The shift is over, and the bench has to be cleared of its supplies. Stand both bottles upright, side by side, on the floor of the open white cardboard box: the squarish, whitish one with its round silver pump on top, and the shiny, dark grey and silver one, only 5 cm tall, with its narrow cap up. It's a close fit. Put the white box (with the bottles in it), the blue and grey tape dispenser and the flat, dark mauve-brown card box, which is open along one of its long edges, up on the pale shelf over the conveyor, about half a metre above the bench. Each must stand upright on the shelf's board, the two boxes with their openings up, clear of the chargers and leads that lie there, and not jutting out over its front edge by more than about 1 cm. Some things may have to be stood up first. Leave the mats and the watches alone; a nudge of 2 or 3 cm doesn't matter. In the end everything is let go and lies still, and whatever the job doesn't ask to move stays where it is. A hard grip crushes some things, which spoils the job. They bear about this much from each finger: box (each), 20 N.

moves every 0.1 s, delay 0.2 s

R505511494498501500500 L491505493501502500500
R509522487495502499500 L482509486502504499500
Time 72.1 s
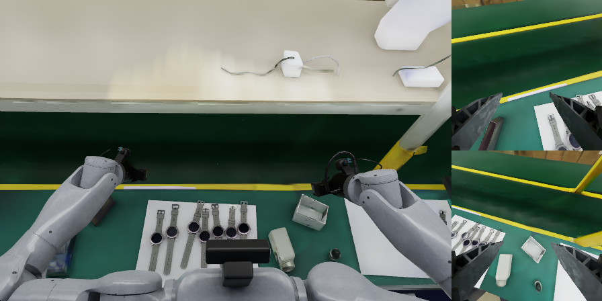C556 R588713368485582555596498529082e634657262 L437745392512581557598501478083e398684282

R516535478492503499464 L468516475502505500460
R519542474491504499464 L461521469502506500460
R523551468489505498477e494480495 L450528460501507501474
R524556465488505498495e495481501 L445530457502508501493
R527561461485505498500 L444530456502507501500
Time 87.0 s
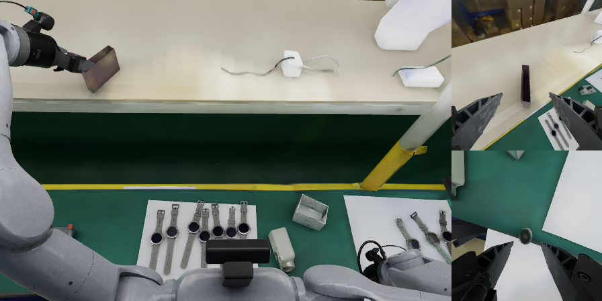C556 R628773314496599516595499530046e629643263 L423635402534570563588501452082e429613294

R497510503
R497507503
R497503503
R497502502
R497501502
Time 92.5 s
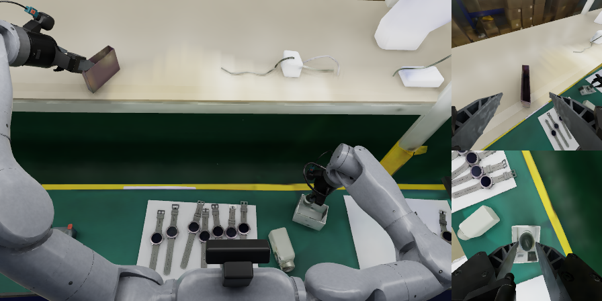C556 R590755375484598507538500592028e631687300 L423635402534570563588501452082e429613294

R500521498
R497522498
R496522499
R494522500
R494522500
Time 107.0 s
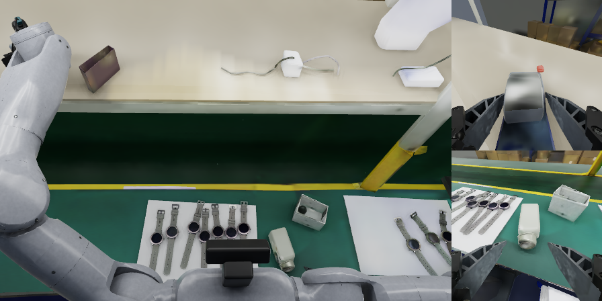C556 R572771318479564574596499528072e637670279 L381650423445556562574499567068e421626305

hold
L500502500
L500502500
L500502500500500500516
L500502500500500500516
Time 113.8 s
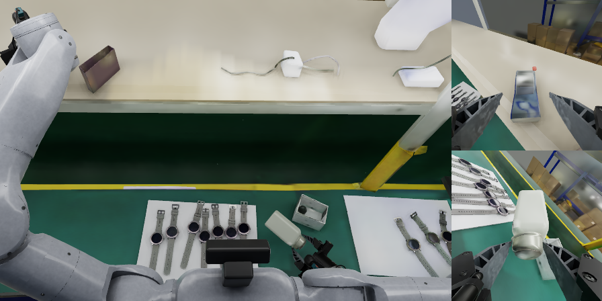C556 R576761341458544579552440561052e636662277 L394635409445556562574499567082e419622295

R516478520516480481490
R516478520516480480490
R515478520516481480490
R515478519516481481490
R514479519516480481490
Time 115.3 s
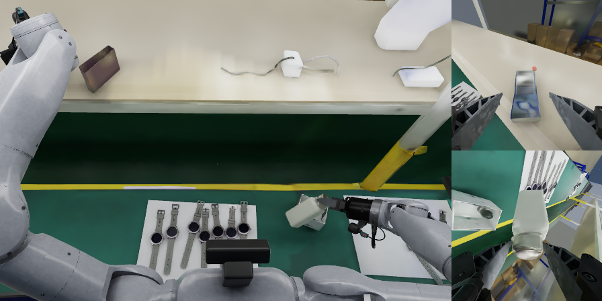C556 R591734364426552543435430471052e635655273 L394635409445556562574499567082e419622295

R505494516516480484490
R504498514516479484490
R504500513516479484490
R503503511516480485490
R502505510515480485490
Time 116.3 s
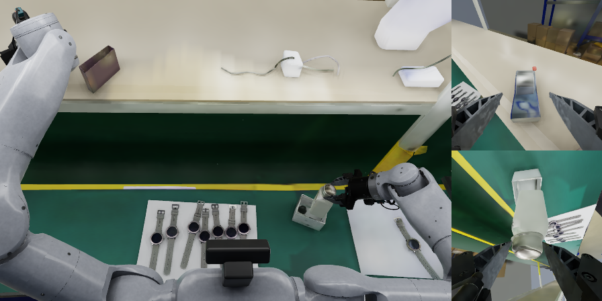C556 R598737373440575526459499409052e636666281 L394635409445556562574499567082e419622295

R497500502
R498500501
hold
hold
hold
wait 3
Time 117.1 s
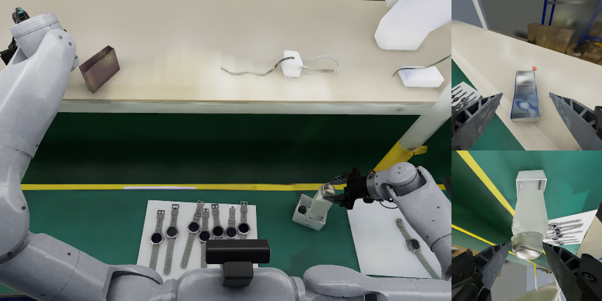C556 R597737373440576525462501408052e636667281 L394635409445556562574499567082e419622295

hold
R500502501
R500505501
R500508500
R500510499
R501510499
R501510499
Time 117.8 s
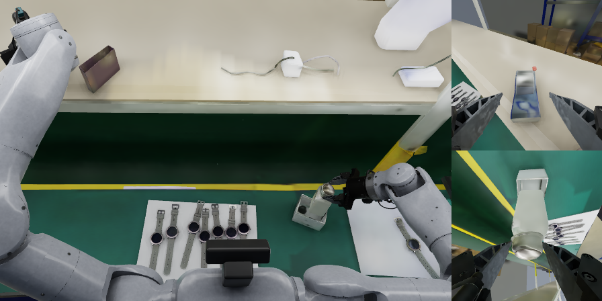C556 R597739374439575526462501408052e636668282 L394635409445556562574499567082e419622295

R501510499
R501510499
R502510498
R503510498
R504510498
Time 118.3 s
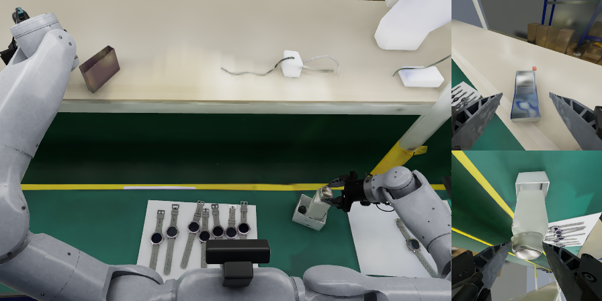C556 R597743374439575526462501408052e636669283 L394635409445556562574499567082e419622295

R503510498
R502511498
R501512498
R501511499
R500511499
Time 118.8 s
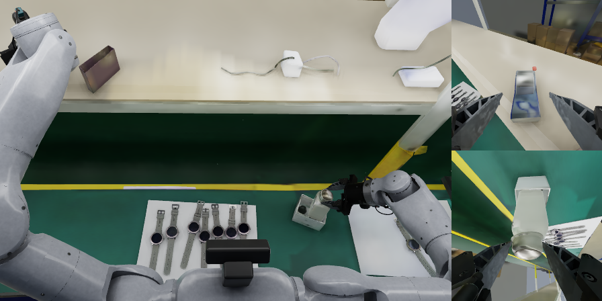C556 R598748373439575526462501408052e636670283 L394635409445556562574499567082e419622295

R500511499
R500511499
R500511499
R500511499
R500511499
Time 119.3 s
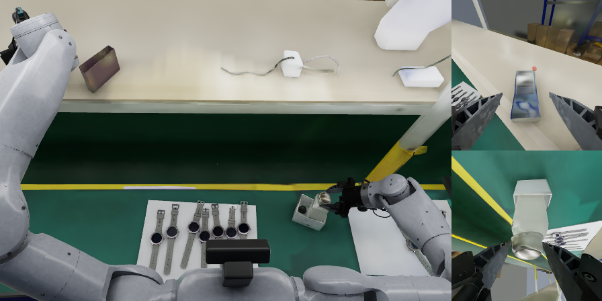C556 R599753373439575526462501408052e636673284 L394635409445556562574499567082e419622295

R500511499
R500511499
R500510499
R500509499
R500508499
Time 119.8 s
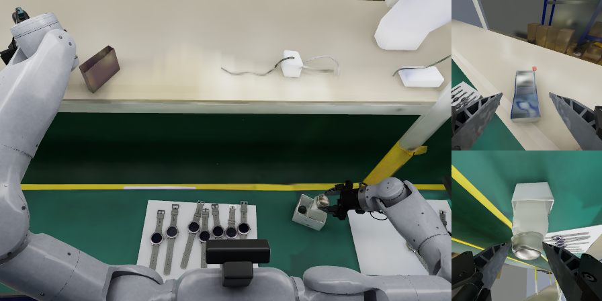C556 R599758373439575526462501408052e636675286 L394635409445556562574499567082e419622295

R500506499
R500505499
R500503499
R500502499
hold
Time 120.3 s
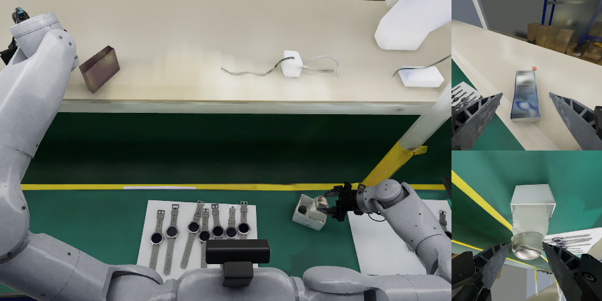C556 R598760373439575526462501408052e636676286 L394635409445556562574499567082e419622295

hold
R501501499500499499531
R501501499500499499531
R500500499500500500526
R500500500500500500507
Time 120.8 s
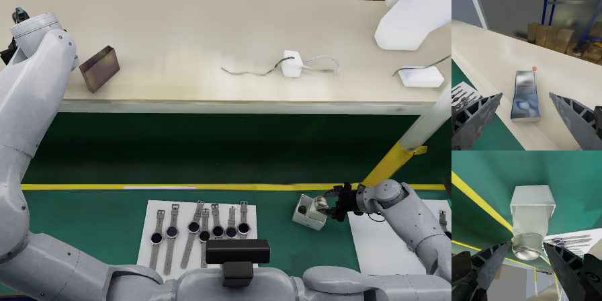C556 R599761373440576526462501407075e636677286 L394635409445556562574499567082e419622295

hold
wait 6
R498504499502500506500
R496509499504499512500
R496518496505499516500
R494520497506499519500
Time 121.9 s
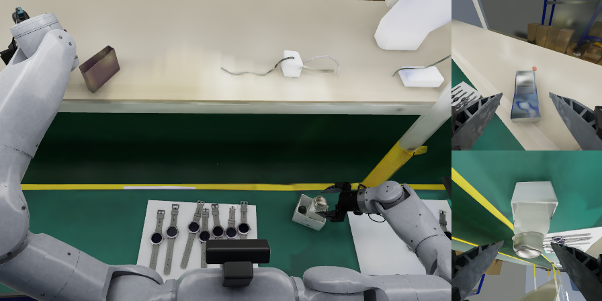C556 R598761374435571527463502407082e635678287 L394635409445556562574499567082e419622295

R496518496504500515500
R497514498502501510500
R498507499501500505500
R499504499
hold
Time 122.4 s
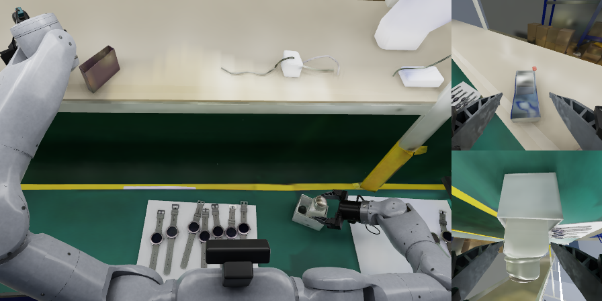C556 R596767372419550531464500407082e633688290 L394635409445556562574499567082e419622295

hold
hold
R500502500
R500503500
R499504499
R499505499
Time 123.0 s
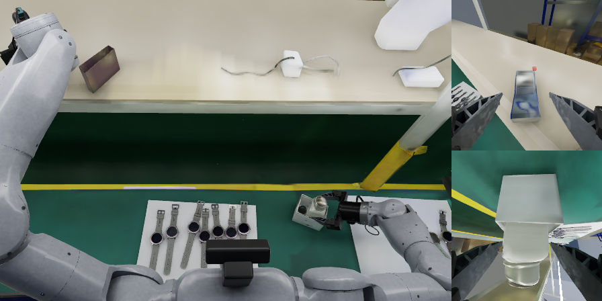C556 R596768372419550531464500407082e633689290 L394635409445556562574499567082e419622295

R500505500
R500505500
R500505500
R500505500
R500503500
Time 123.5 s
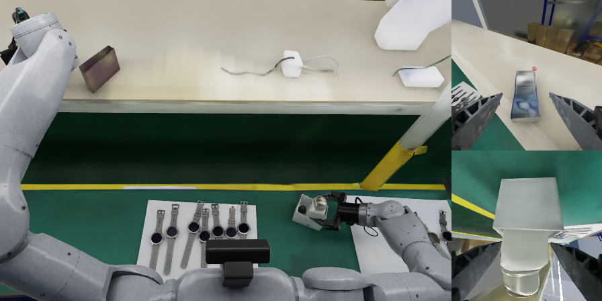C556 R596770372419550531464499407082e632691291 L394635409445556562574499567082e419622295

hold
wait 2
R500503500
R500506500
R499509500
R499511500
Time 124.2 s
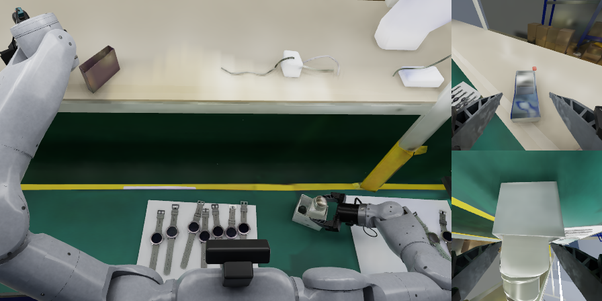C556 R596771372419550531464500407082e632692291 L394635409445556562574499567082e419622295

R499509500
R500506500
R500503500500500500494
R500501500500500500494
R499501500500500500490
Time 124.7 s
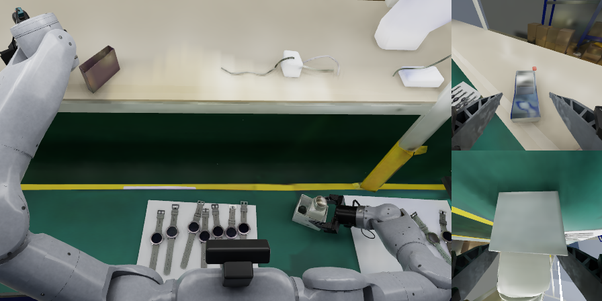C556 R596775372419550531464500407080e631695292 L394635409445556562574499567082e419622295

R499501500500500500493
R499501500500500500494
R499501500500500500494
R499495500500500500504
R499489500
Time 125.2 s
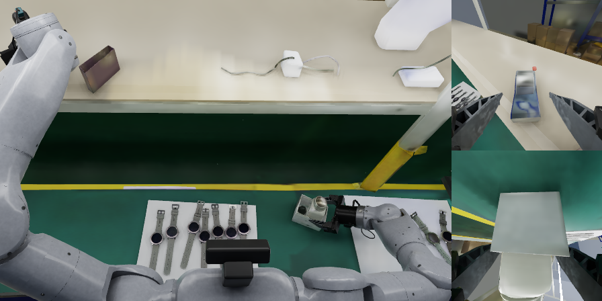C556 R596775372419550531464500407078e631694292 L394635409445556562574499567082e419622295

R495478502
R493470505501500500500
R483461508501498500500
R476455512501497499500
R466447513502495500500
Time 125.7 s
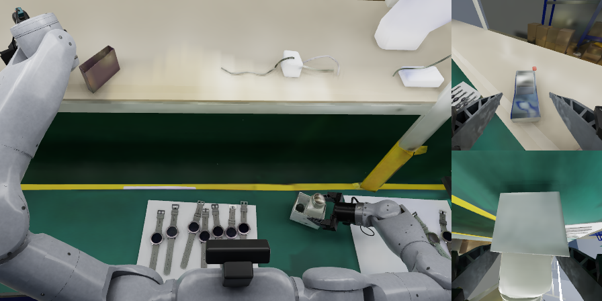C556 R591766373419550529465498406078e633689291 L394635409445556562574499567082e419622295

R460444512502494500500
R458442509502493500500
R457440507503492500500
R459438503502491500500
R459437500502491500500
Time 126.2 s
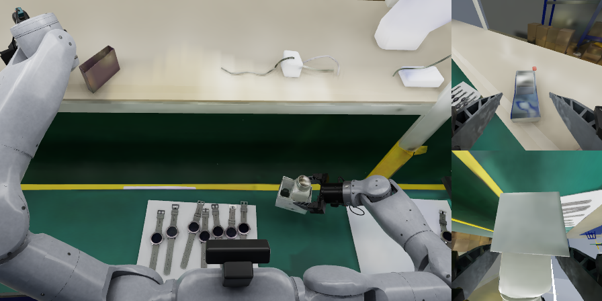C556 R572744376416551521474498403078e634682290 L394635409445556562574499567082e419622295

R460436498503491500500
R459436496503490501500
R459436495502490501500
R459435494502490501500
R459434493503490501500
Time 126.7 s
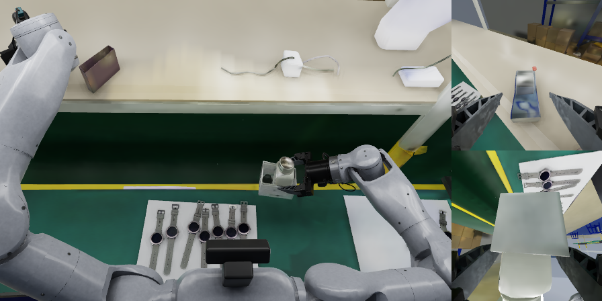C556 R551713373414551506491497400078e633681297 L394635409445556562574499567082e419622295

R460434493503490501500
R460434494503491502500
R459433495503491502500e482486542
R459434498503492501500e478477544
R459435500502493501500
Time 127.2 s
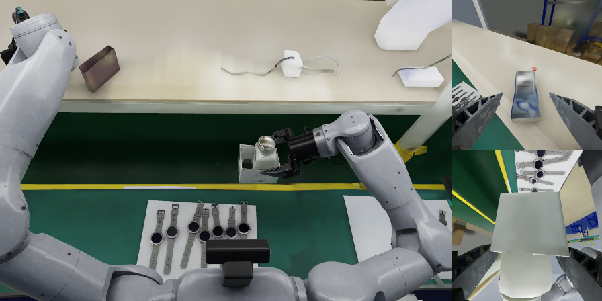C556 R531683369414550493507497400078e625680313 L394635409445556562574499567082e419622295

R458436505502495501500
R457440510502496501500e467458537
R456444518502498501500e465452531
R458449526502502500500
R457456534501505500500
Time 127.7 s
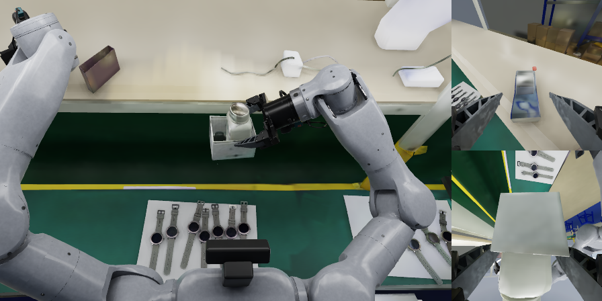C556 R513657372414550487514498401078e612667331 L394635409445556562574499567082e419622295

R457464541501506500500e452458519
R459474549501508500500e452460513
R463480554501511500500
R468488551500511500500
R472496547500510500500
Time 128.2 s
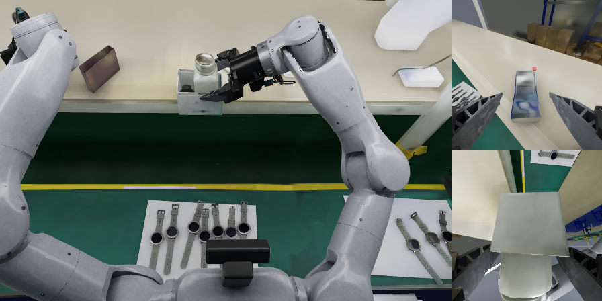C556 R493640394414550498502499400078e589648341 L394635409445556562574499567082e419622295

R478502536501508500500
R483507526500506501500e473494501
R490508514500503501500e489497500
R498509508
R499504502
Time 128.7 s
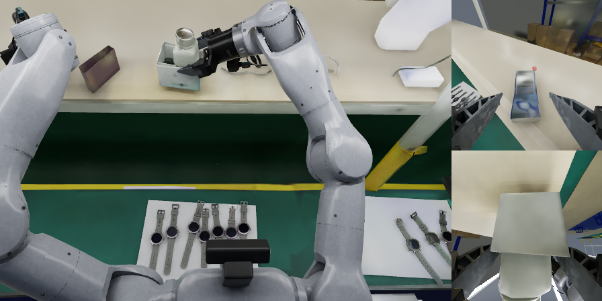C556 R481641413414550511487499401078e570643343 L394635409445556562574499567082e419622295

R500504500
hold
R502498500
R502496500
R502496500
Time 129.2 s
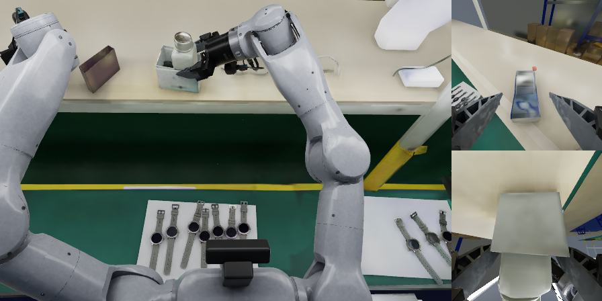C556 R481645414415551512486500401078e570644344 L394635409445556562574499567082e419622295

R502497500
R501498500
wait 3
R501501500
R501503500
R501504500
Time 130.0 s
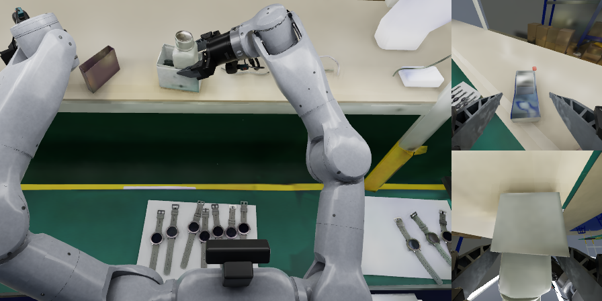C556 R481644414414550512486500401078e571644344 L394635409445556562574499567082e419622295

R500505500
R500506500
R500506500
R501506501
R500500500
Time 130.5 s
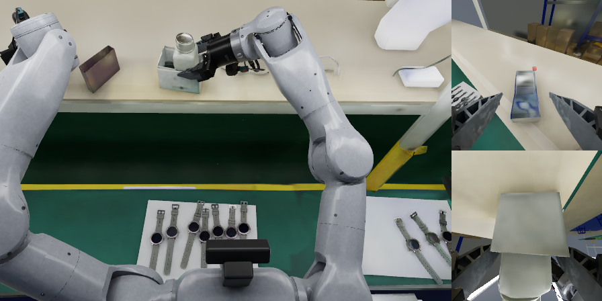C556 R481645414414550512486500401078e572645344 L394635409445556562574499567082e419622295

hold
hold
R498502499
R498502499
R499501500500500500514
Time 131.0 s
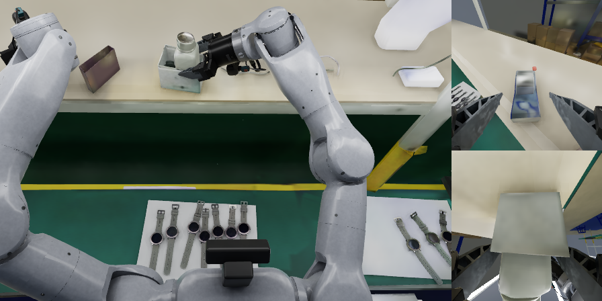C556 R482645414414549512486499401078e572645344 L394635409445556562574499567082e419622295

R499501500501500500505
hold
hold
R502501501
hold
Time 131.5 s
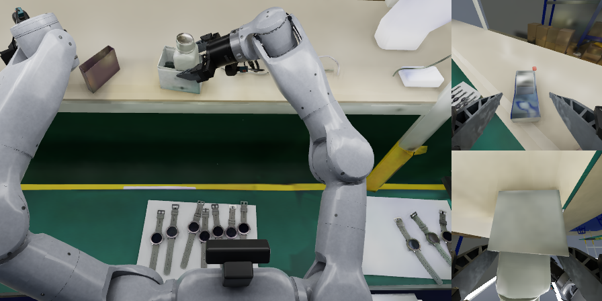C556 R481645413414550512486500401082e572645344 L394635409445556562574499567082e419622295

R502496500
R503492500
R506486500
R507484499
R514482497
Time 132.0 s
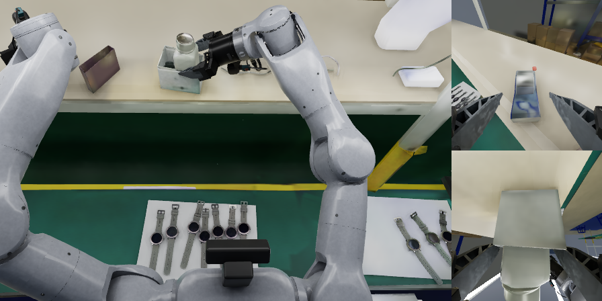C556 R483643414414549512486500401082e573644343 L394635409445556562574499567082e419622295

R520483496
R526486497
R529488498
R522493498e513491493
R516496499e509491494
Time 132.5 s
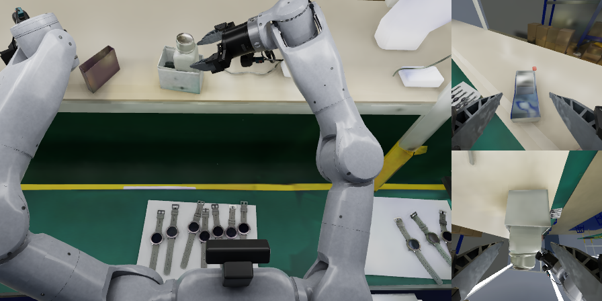C556 R491635412414549512487500401082e575640341 L394635409445556562574499567082e419622295

R509499501
R504499501
hold
hold
hold
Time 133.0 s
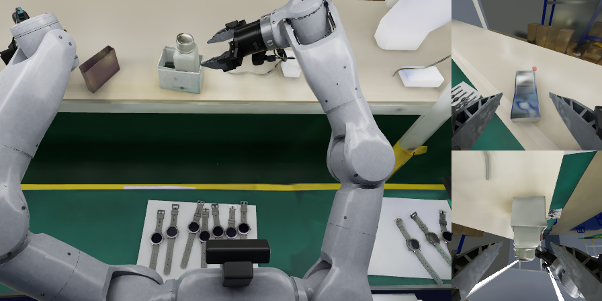C556 R496634412414549512486500401082e579638340 L394635409445556562574499567082e419622295

hold
hold
hold
hold
hold
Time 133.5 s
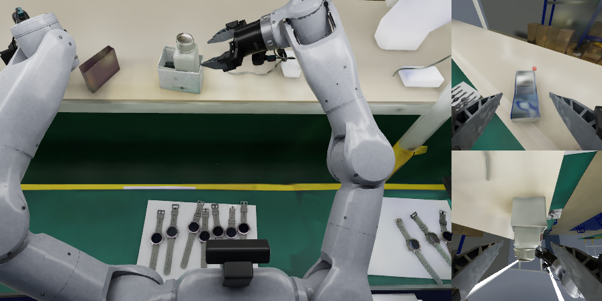C556 R496634412414549512486500401082e579638340 L394635409445556562574499567082e419622295

hold
hold
hold
hold
hold
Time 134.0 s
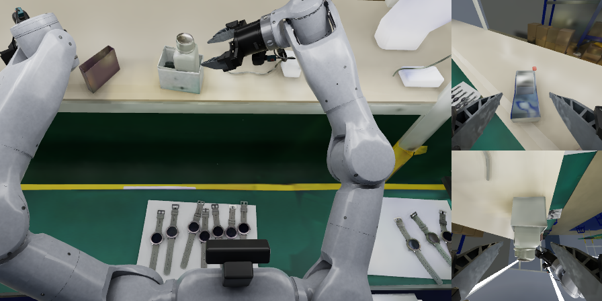C556 R496634412414549512486500401082e579638340 L394635409445556562574499567082e419622295

done
